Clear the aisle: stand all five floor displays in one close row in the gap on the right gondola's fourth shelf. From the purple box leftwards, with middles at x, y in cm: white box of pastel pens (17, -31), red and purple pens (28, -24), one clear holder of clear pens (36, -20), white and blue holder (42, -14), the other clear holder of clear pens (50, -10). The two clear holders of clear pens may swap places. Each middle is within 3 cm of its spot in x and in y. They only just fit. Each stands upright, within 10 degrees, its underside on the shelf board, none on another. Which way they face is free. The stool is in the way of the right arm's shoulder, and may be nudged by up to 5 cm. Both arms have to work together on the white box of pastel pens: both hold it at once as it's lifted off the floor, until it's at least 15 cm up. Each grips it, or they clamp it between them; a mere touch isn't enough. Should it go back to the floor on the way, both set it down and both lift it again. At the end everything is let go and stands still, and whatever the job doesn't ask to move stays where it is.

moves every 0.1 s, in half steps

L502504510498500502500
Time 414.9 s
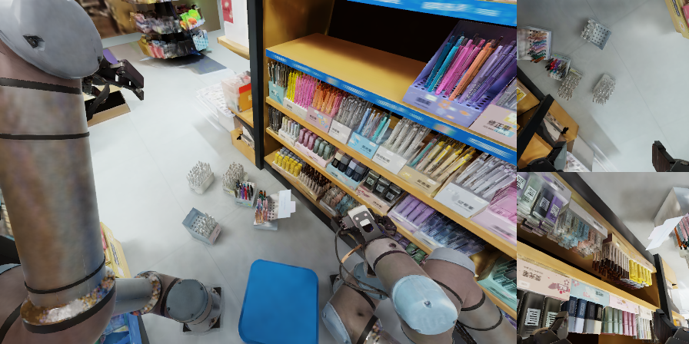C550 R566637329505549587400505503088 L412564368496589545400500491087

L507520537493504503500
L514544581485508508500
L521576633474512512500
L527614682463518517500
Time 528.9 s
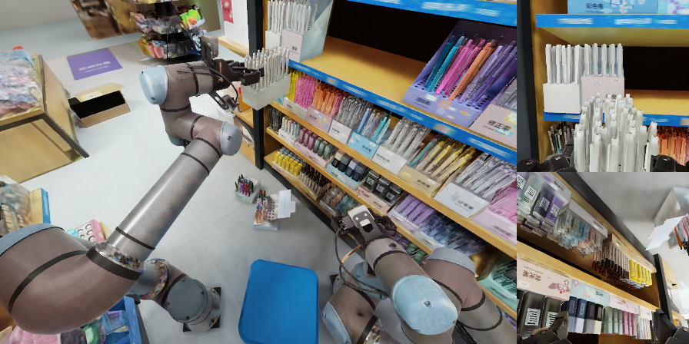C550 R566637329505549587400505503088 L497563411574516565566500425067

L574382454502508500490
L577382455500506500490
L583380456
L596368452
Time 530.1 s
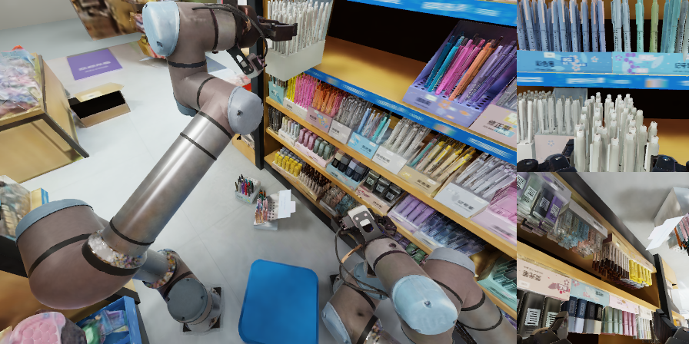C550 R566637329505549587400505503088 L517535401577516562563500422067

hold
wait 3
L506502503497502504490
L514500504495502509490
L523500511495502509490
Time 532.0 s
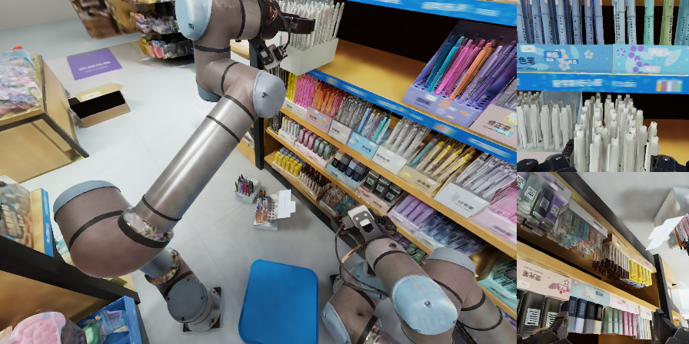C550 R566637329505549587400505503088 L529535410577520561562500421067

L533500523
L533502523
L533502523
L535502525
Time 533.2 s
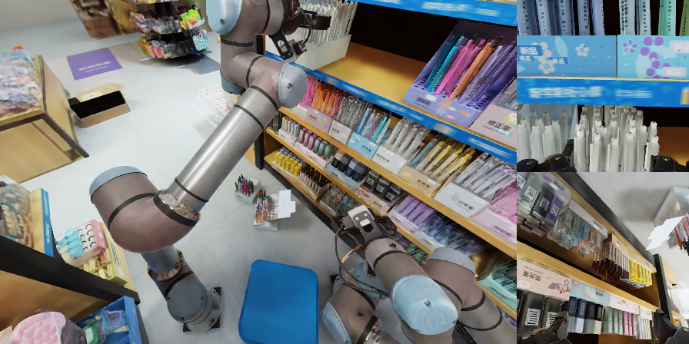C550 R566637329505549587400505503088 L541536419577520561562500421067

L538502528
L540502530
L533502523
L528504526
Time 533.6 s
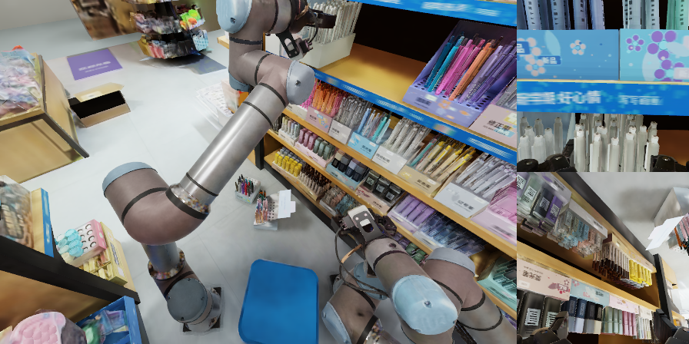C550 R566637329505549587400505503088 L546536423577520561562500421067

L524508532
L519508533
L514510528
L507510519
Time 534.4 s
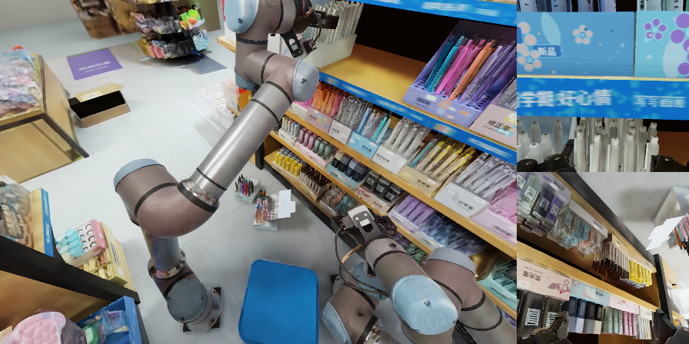C550 R566637329505549587400505503088 L549538428577520561562500421072

L500502502500500500506
L500502502
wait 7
L491498493
L482496485
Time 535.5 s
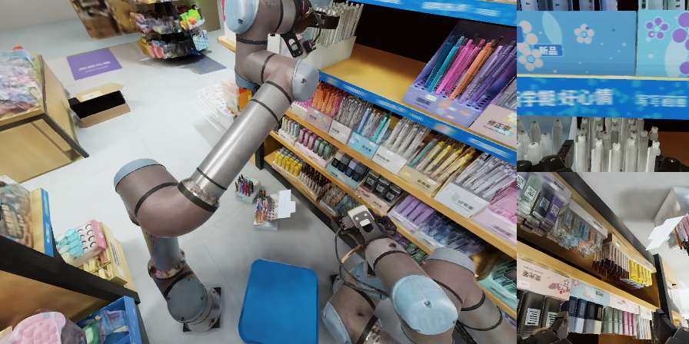C550 R566637329505549587400505503088 L549538428577520561562500421074

L473492478
L466488471
L462486468
L460486468
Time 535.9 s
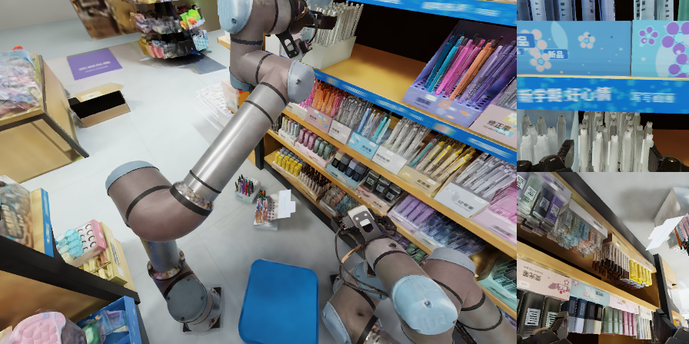C550 R566637329505549587400505503088 L546537425577520561562500421074

L460486468
L460488468
L446452458
L433416448
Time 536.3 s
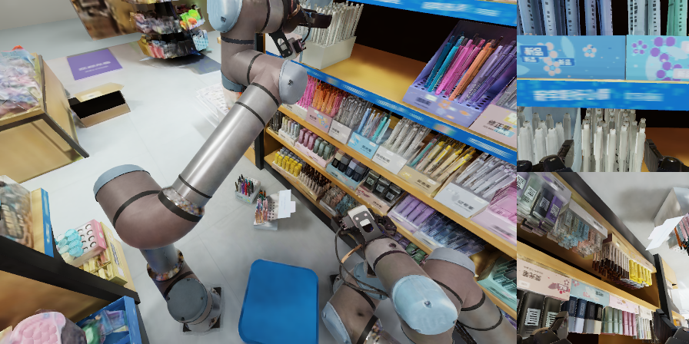C550 R566637329505549587400505503088 L540535421577520561562500421074

L417386435500500500513
L404362423502500498513
L422390438502500498513
L442422453502500498513
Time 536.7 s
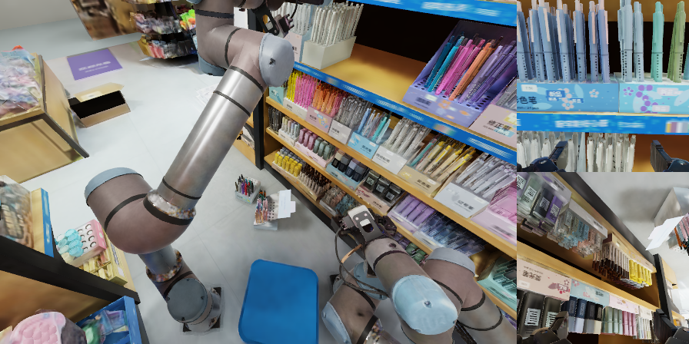C550 R566637329505549587400505503088 L531522414577520561562500421086

L466454471
L480474483
L489484490
L493490493
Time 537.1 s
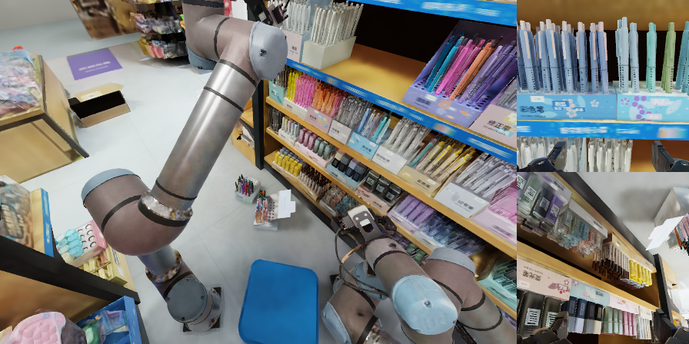C550 R566637329505549587400505503088 L528518411577520561562500422087

L497492495
L498496498
hold
hold
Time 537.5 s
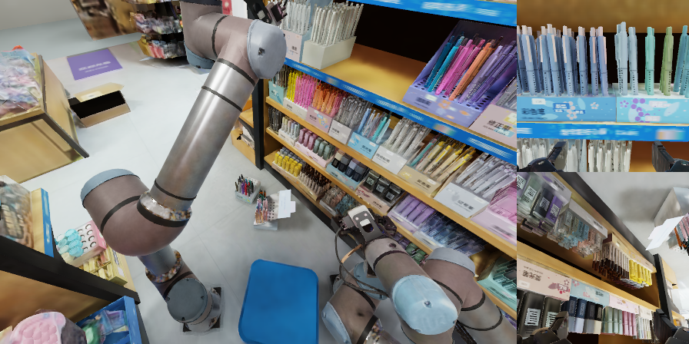C550 R566637329505549587400505503088 L527517411577519561562500422087

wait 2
L503514507498498502500
L505546519489496506500
L509600538480494511500
L508666556467490519500
L504736571454484525500
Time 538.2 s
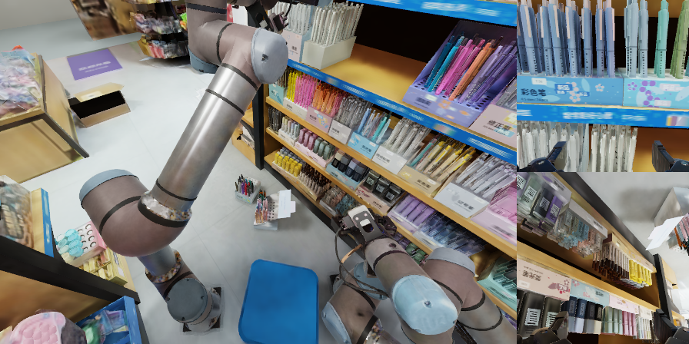C550 R566637329505549587400505503088 L528527414575527561564497423087

L499704559460486522500
L487754561451482527500
L472806554443478532500
L471756542453482527500
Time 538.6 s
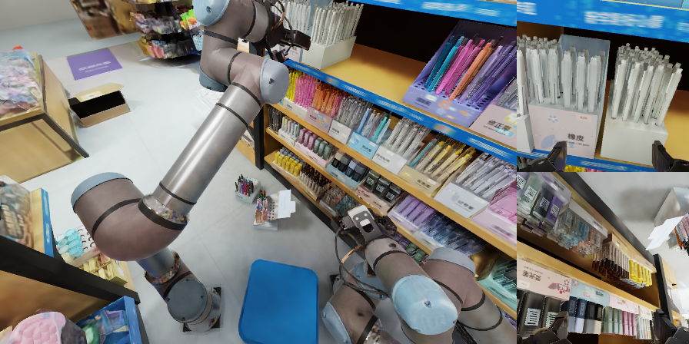C550 R566637329505549587400505503088 L528552421568543559569491428087

L451812533444478534500
L459736520458484526500
L434794506449478533500
L445726500460482524500
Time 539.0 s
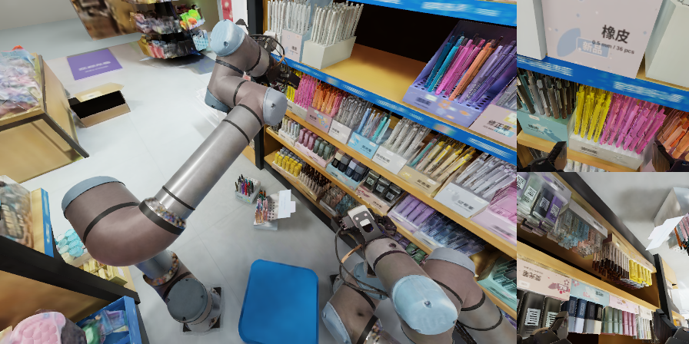C550 R566637329505549587400505503088 L522589425555565552576486437087

L416790481449476533500
L430726481460482524500
L399786459451476533500
L418720464462482527500
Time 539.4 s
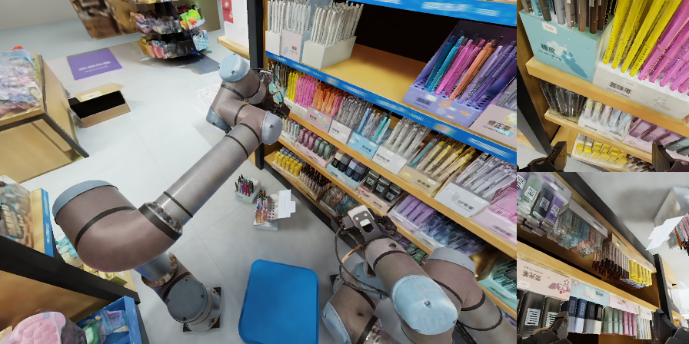C550 R566637329505549587400505503088 L514620423543580543583484447087

L386774437453476533500
L409710446464482527500
L379754417455478534500
L405692433466482525500
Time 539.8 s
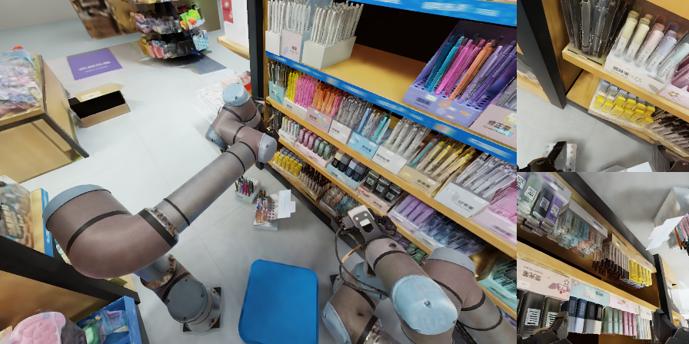C550 R566637329505549587400505503088 L503645417531589533588486455087

L377728405457478532500
L404672423468484524500
L380696399461480529500
L368704381459480532500
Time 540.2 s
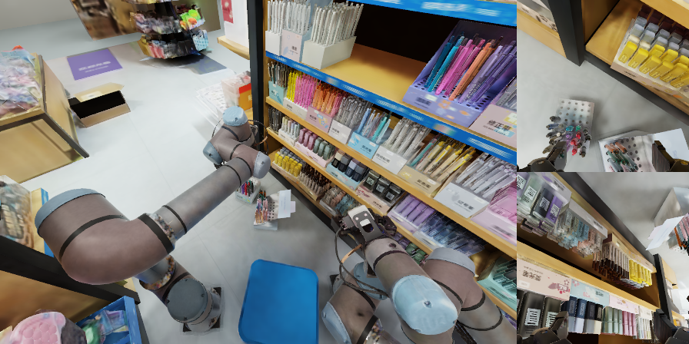C550 R566637329505549587400505503088 L489672406516597518593491466087

L391662401468484526500
L388658394468484526500
L399634402472486524500
L415608417477488519500
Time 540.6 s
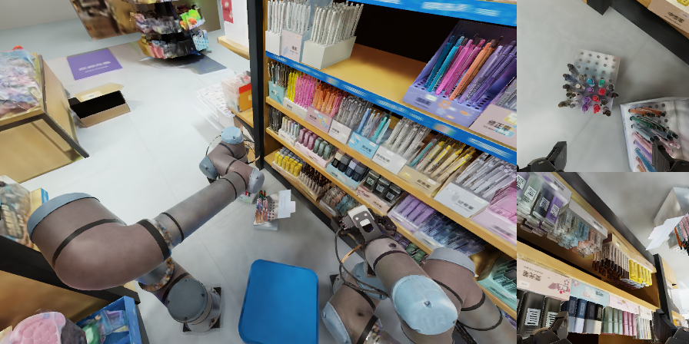C550 R566637329505549587400505503088 L477689395506600507596496472087

L440574441484492514500
L461546462491494509500
L479524479495496505500
L487512490
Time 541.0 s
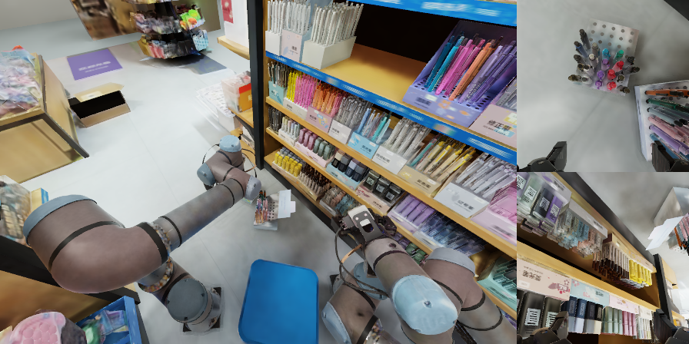C550 R566637329505549587400505503088 L470698388501600501597500476087

L493506495
L496504497
L496502497
hold
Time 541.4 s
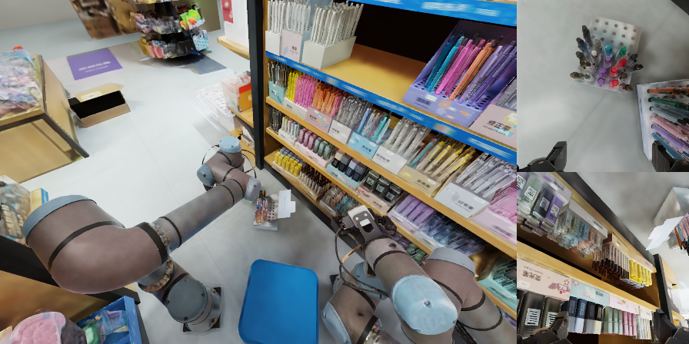C550 R566637329505549587400505503088 L470699388500600500597500476087

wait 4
L501508508500506500500
L502518516500510500500
L500526524500514500500
L500532530500516500500
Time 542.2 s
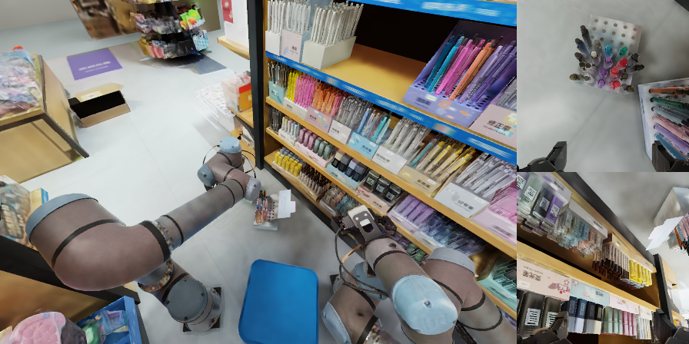C550 R566637329505549587400505503088 L469700389500600500596500473087

L499534534500518500500
L501532535500516498500
L501534535500518498500
L501534535500518498500
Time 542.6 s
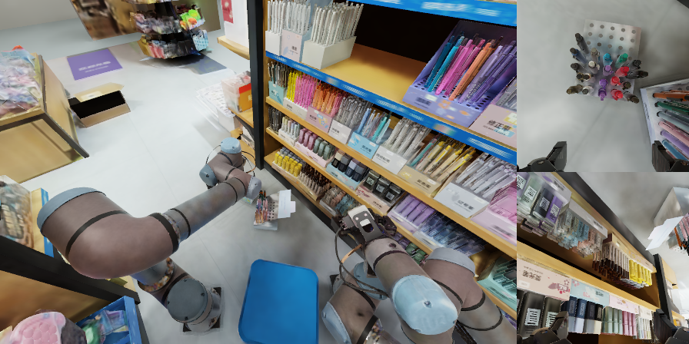C550 R566637329505549587400505503088 L469704393500600500594500466087

L501536535500518500500
L501536535500518500500
L501536535500518500500
L499534532500516500500
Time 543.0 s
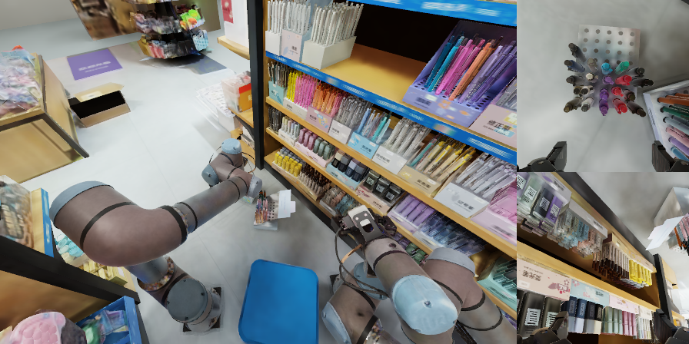C550 R566637329505549587400505503088 L469709396500600500591500460087

L503526535500512500500
L509518534500508500500
L513510534
L515506533
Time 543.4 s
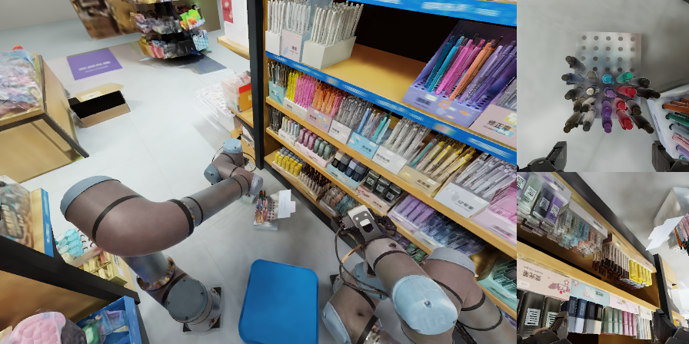C550 R566637329505549587400505503088 L469711400500600499590500456087

L516504531
L514502528
L512502526
L511502524
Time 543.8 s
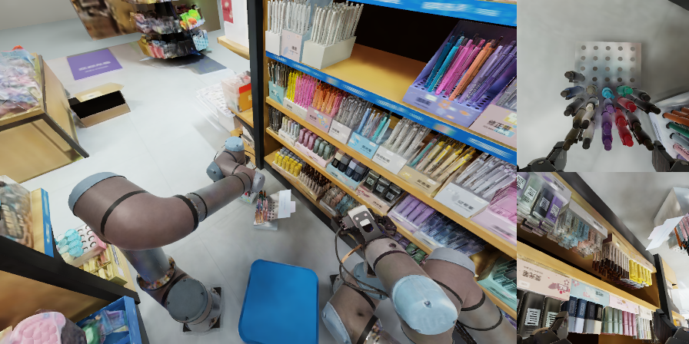C550 R566637329505549587400505503088 L471712403500600500590500456087

L511502520
L510502518
L510500518
L508500515
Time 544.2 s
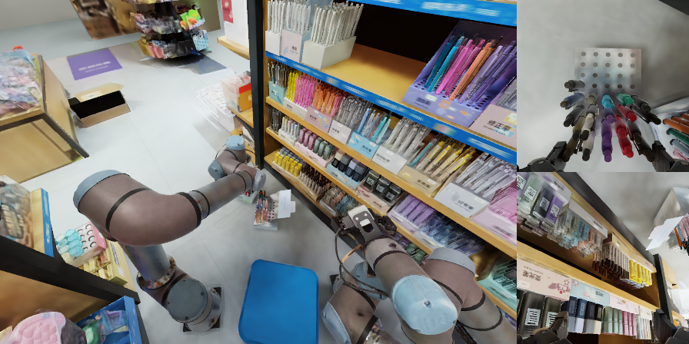C550 R566637329505549587400505503088 L472712405500600500590500456087

L508500515
L506500513
L506500511
L506500511
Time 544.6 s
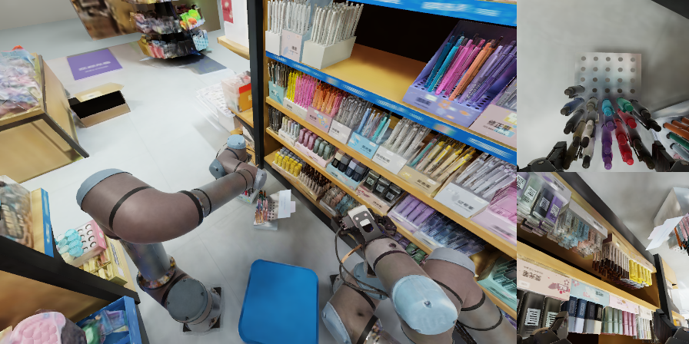C550 R566637329505549587400505503088 L472712407500600500590500456087

L506502511
L506502511
L505502509
L505500509
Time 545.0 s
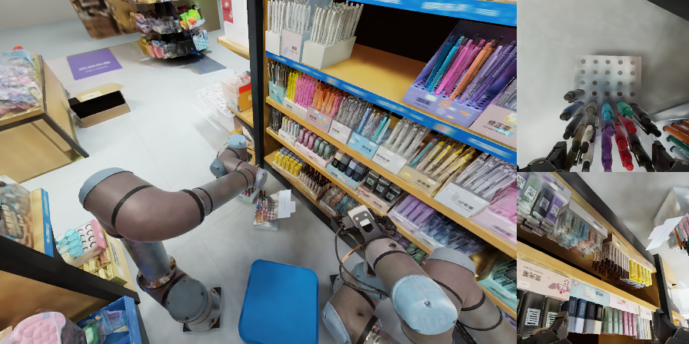C550 R566637329505549587400505503088 L473712408500600500590500456087

L505500509
L505500509
L505500509
L504500511
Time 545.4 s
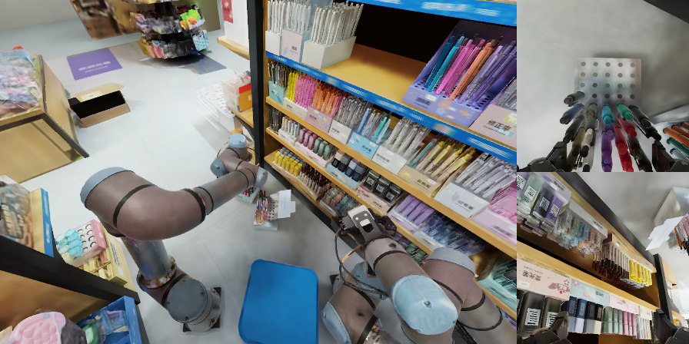C550 R566637329505549587400505503088 L473712409500600500590500456087

L505500509
L505500509500500500460
L503500507500500500460
L503500505500500500460
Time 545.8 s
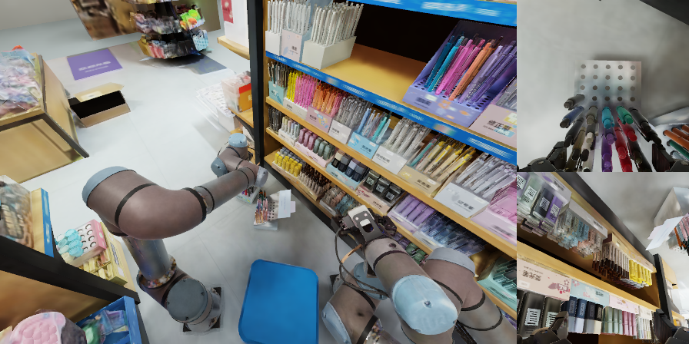C550 R566637329505549587400505503088 L474712409500600500590500456083

hold
L502500502500500500460
L502500502500500498460
L502500502500500498460
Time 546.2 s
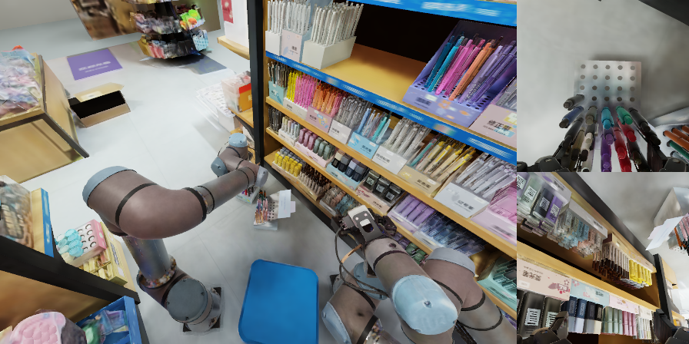C550 R566637329505549587400505503088 L474712410500600500590500456079

hold
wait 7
L500490498
L500480498
L496482501500510502490
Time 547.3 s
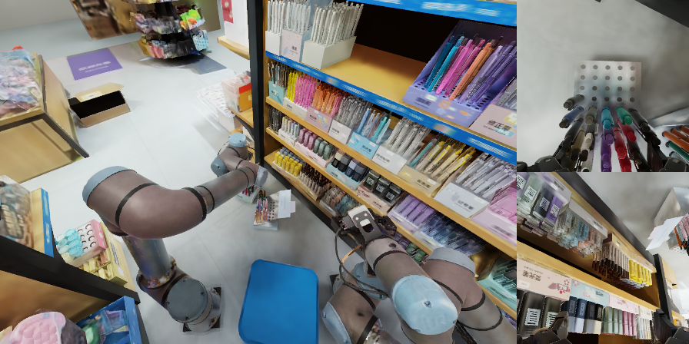C550 R566637329505549587400505503088 L474712410500600499590499456079

L491482505502518500490
L488486510502526500490
L484492512502530500490
L486498510502524500490
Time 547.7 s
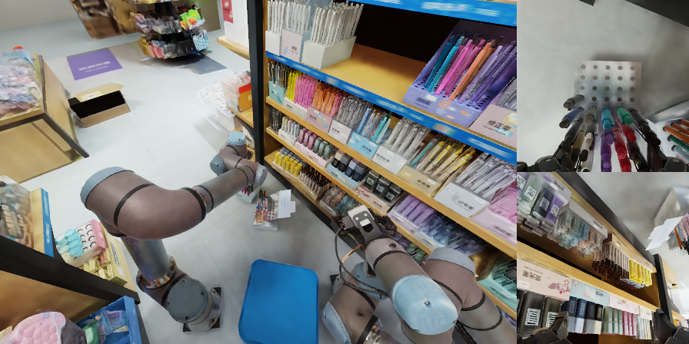C550 R566637329505549587400505503088 L473710410500600500585500448079

L489504506500516500490
L493510505500510502490
L495510503
L498510502
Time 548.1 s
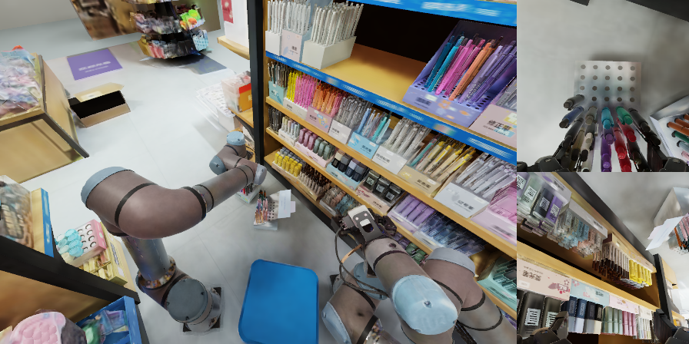C550 R566637329505549587400505503088 L472711411500600500582500443079

L498510502
L498506502500500500514
L498506500500500500508
L498504500500500500508
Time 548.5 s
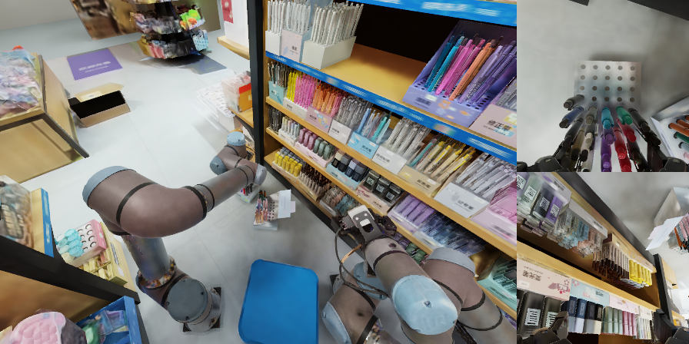C550 R566637329505549587400505503088 L472712411500600500582500443079

L498502498500500500508
L498502498500500500508
hold
hold
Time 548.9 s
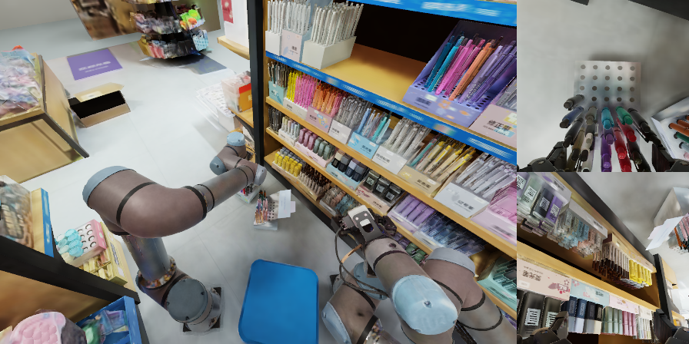C550 R566637329505549587400505503088 L472712411500600500582500443087

hold
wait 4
L502500502513500492500
L503502505527500482500
L503504505538500473500
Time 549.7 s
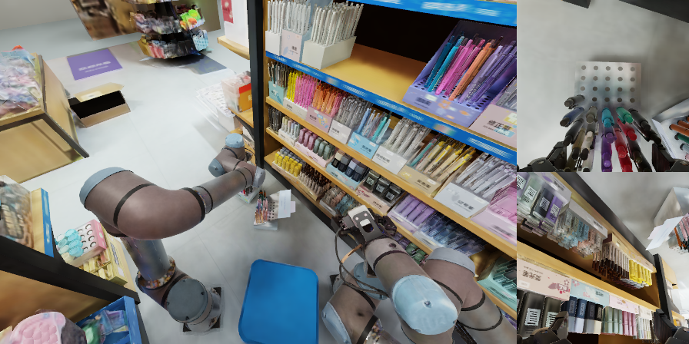C550 R566637329505549587400505503088 L472713411503600504582500443087

L503504505547500467500
L503504505552500463500
L503502505554500464500
L503502505554500462500
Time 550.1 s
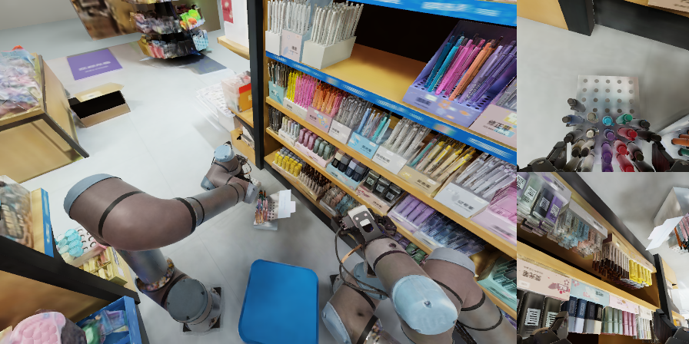C550 R566637329505549587400505503088 L472713412517595525582500443087

L504502503554500462500
L504502503554500462500
L504500503554500462500
L504502501554500462500
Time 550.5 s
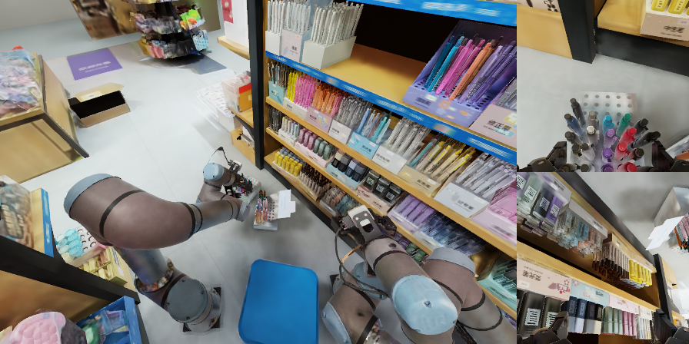C550 R566637329505549587400505503088 L473714413532583546582500443087

L502502500554500462500
L502500500554500462500
L500500498554500464500
L500500498554500464500
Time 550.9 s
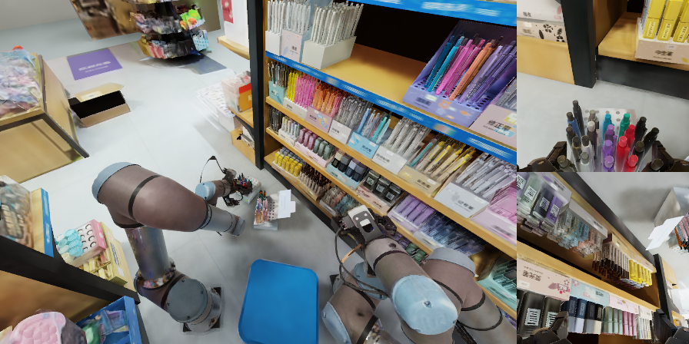C550 R566637329505549587400505503088 L473714414543565563582500443087

L500500498554500464500
L500502498554500462500
L501502496554502462500
L501502496541502472460
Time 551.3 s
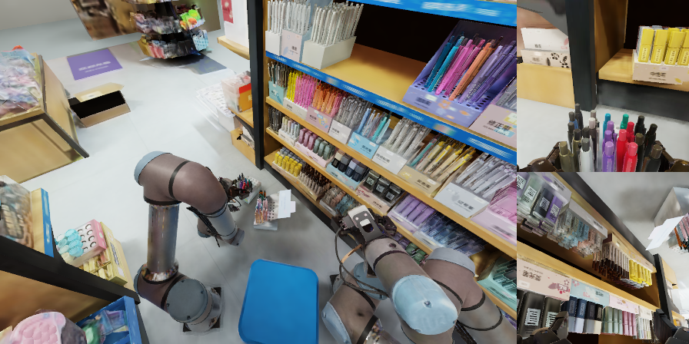C550 R566637329505549587400505503088 L474714414552542575582500443087

L499502496527502480460
L501502496516500488460
L500502498507500493490
L500502500503500496460
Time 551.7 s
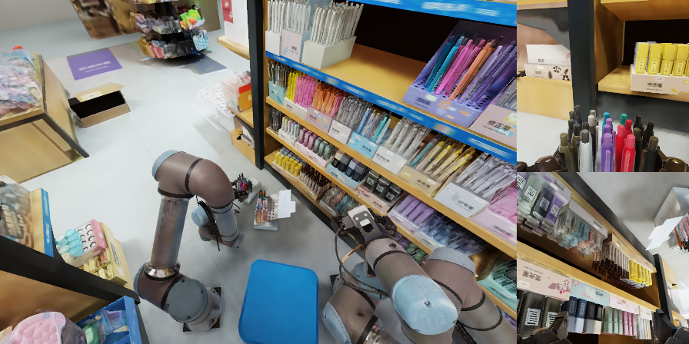C550 R566637329505549587400505503088 L473713414554531578582500443079

L502504500500500498460
L502504500500500500460
L502504500
L502504500
L502504500
L502504500
L502504500
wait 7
L506458499
